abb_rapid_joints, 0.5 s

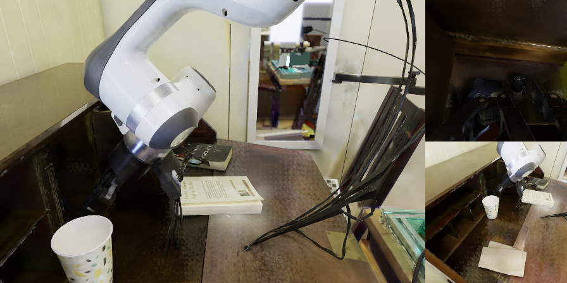R joints -6 35 3 -104 102 172 -114, 732 -94 58, 67 11 -73, -18 98 -1, 30. Camera 443 396 428, 7 -91 -41, -100 -8 0
MoveAbsJ [-6.5,34.8,2.7,-103.7,101.9,171.8,-114.2], vmax, fine, tool0;
g_MoveTo 30.2;

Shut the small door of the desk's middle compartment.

MoveAbsJ [-6.4,33.1,2.8,-105.8,99.6,171.8,-111.3], vmax, fine, tool0;
g_MoveTo 29.9;
